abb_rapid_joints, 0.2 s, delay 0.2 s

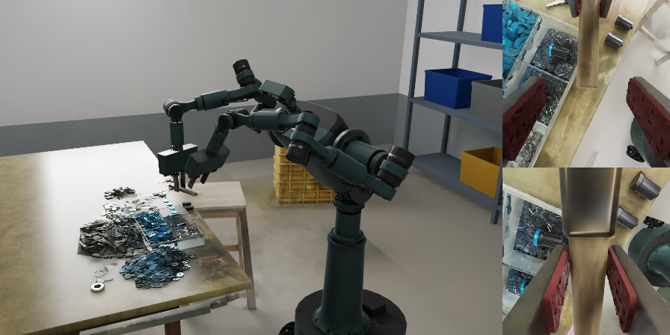R joints 75 125 51 61 51 82 62, 702 -182 114, 0 0 -100, -95 -30 0, 21. L joints -75 102 19 -67 -132 51 1, 674 -92 158, 16 -48 -86, -95 -32 0, 50. Base. Camera 1360 1426 817, -48 -81 -34, -86 51 0
T_ROB_R: MoveAbsJ [75.5,124.7,51.1,61.4,51.0,81.6,61.8], vmax, fine, tool0;
T_ROB_R: g_MoveTo 20.7;
T_ROB_L: MoveAbsJ [-74.6,102.2,19.3,-67.4,-132.3,51.3,1.2], vmax, fine, tool0;
T_ROB_L: g_MoveTo 49.5;
Set_base [0.0,0.0,0.0];

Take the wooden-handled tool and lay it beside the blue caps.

T_ROB_R: g_MoveTo 0.0;
T_ROB_L: MoveAbsJ [-71.9,104.6,19.9,-64.1,-132.3,50.7,3.2], vmax, fine, tool0;
T_ROB_L: g_MoveTo 47.7;
